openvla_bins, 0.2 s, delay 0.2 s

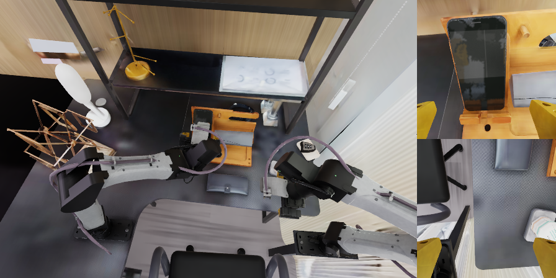R 239 185 695, -17 40 90, 10 -90 42, 93. L -29 -7 808, 9 -52 85, 99 14 -2, 94. Camera 842, 0 -51 -86

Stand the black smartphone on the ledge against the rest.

128 128 128 128 128 128 254 126 131 126 127 126 128 255
